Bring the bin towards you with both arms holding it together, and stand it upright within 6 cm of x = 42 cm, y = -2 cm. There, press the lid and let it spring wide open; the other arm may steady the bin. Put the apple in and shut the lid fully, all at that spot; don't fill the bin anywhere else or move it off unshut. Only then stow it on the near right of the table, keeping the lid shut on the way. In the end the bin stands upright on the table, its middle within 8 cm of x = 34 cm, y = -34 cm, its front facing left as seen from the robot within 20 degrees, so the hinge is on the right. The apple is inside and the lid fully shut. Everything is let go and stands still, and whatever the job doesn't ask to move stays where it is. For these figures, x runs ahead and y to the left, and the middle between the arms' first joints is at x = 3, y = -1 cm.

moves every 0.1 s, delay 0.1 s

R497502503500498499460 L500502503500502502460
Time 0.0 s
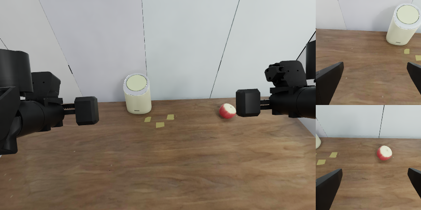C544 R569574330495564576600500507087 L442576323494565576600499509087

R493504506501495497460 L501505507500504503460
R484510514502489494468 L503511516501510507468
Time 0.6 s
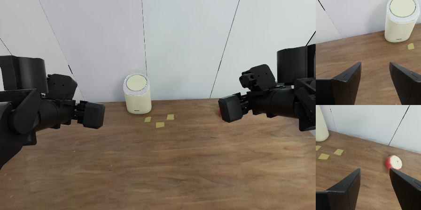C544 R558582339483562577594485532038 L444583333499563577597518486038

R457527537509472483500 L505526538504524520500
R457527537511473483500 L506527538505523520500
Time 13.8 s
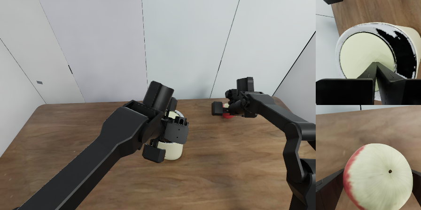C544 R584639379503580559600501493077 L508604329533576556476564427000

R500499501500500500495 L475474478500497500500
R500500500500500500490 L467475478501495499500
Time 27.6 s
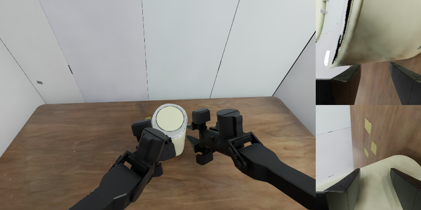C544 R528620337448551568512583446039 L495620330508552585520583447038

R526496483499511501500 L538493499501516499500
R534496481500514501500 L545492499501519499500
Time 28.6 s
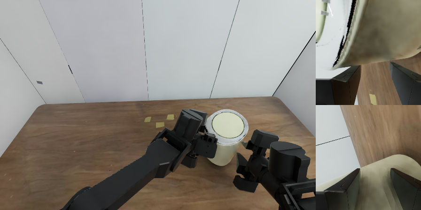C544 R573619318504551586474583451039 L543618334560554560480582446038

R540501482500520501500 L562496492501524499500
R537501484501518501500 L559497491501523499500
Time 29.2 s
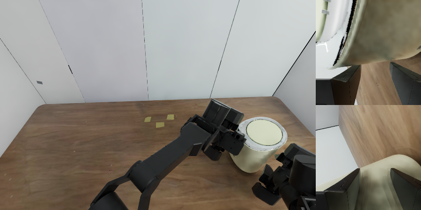C544 R594622308534552579458583464039 L571621334578553534462582457038

R501509500 L511509492500504500500
R499508501 L509506493500504500500
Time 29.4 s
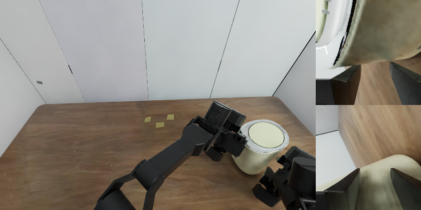C544 R596624308536552577457583465039 L573623334578553532462582458038

R498506502 L507506492499503499500
R497504502 L506504492500503499500
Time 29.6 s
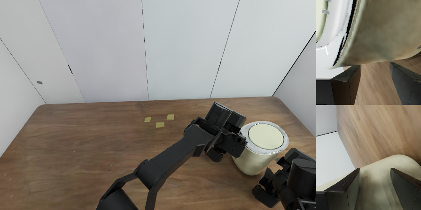C544 R596626308536552578456583465039 L574625334578553532461582458038

R496503502 L505503492
R496502501 L505502492
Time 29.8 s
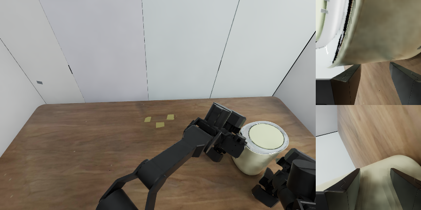C544 R596626308537551578457583466039 L574625334579552532462583459038

R496502501 L505501492
R497502501 L505501492
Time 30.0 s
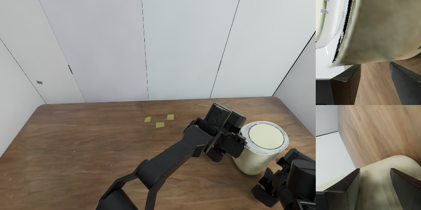C544 R596626308537551578457584466039 L574625334579552532462583459038

R497502501 L506501492
R496501501 L506501492
R496501501 L505502492
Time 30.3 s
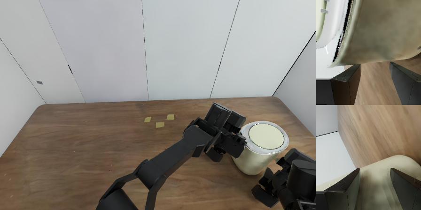C544 R596626308537551578457584466039 L574625334579552532462583459038

R497501501 L505502492
R496501501 L505502492
R496501501 L505501492
R496501502 L505502492
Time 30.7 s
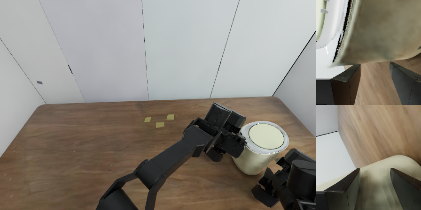C544 R596626308537551578457584466039 L574625334579552532462583459038

R496501501 L505501492
R496501501 L505502492
R500501497 L501502497
R503501493 L497502502
R507500487 L490499506499502500500
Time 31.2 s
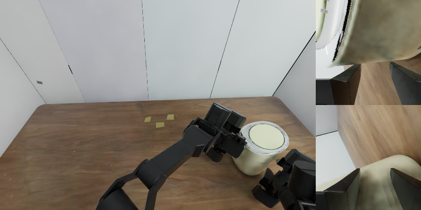C544 R596626307535551579456583466039 L574625334580552530461583459038

R511500482 L482497511500500501500
R507495475500500499540 L472491506501498502540
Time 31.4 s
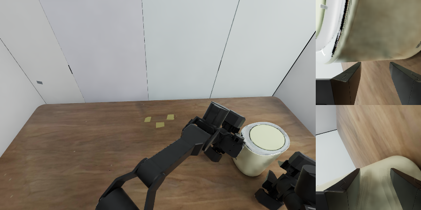C544 R598626305534551579456583465039 L573625334580553528460582459038

R499490471500500499540 L466484498502498502540
R497490477499500500533 L474486494501498501534
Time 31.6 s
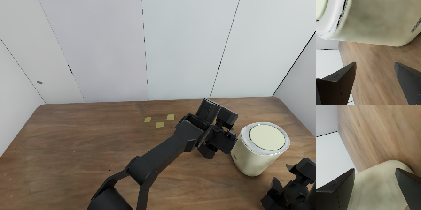C544 R599624299534551579457583465064 L566623335579554530460582459063

R498493484499500500511 L482489496501499501512
R498496493 L491496498
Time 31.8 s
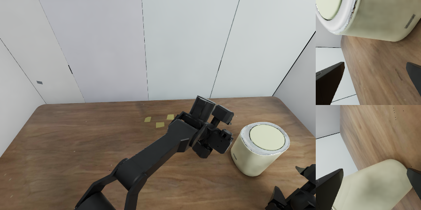C544 R598622295534550580457583466084 L562619334579554531460582460084

R499499498 L497498499
hold
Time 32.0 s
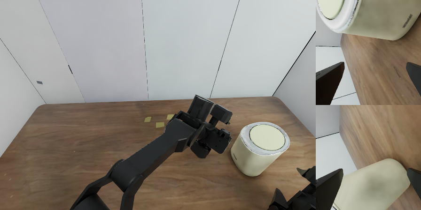C544 R598622294533551579457583465085 L560618334578554531459582460085

hold
hold
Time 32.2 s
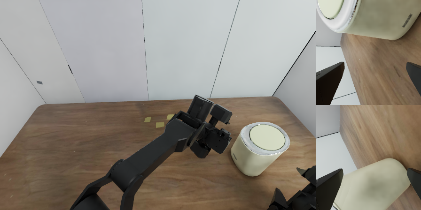C544 R598622294533551579457583465085 L560618334578554531459582460085

hold
hold
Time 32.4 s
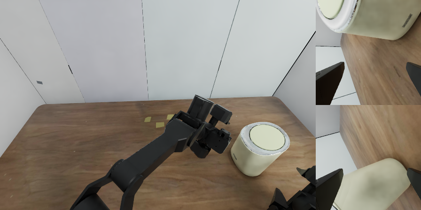C544 R598622294533551579457583465085 L560618334578554531459582460085

hold
hold
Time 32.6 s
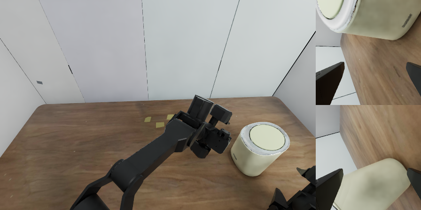C544 R598622294534551579457583465085 L560618334578554531459582460085

hold
hold
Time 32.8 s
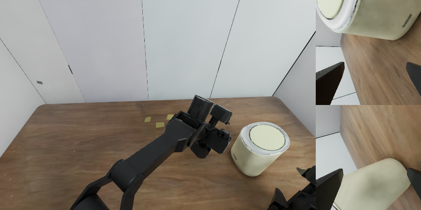C544 R598622294534551579457583465085 L560618334578554531459582460085

hold
hold
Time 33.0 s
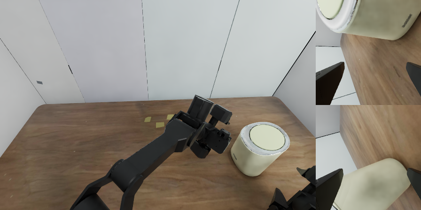C544 R598622294534551579457583465085 L560619334578554531459582460085

hold
hold
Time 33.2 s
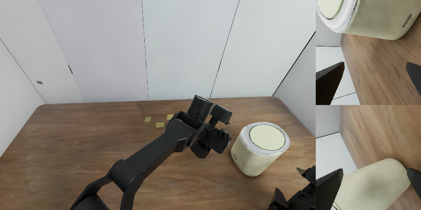C544 R598622294534551579457583465085 L560619334578554531459582460085

done
